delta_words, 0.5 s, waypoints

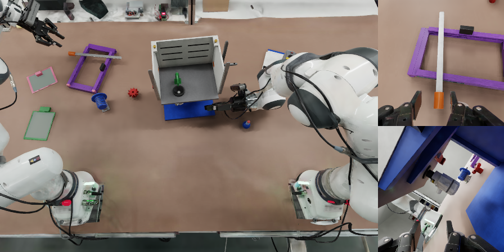R 86 831 398, -98 -6 -18, -15 84 52, 40. L -675 796 766, 53 85 0, -7 4 -100, 44. Camera 935, -1 94 35, 100 1 0

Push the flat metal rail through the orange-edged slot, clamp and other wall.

R right 0 open 1 L left 7 down 27 away 6 cw 2 tipleft 1 close 1
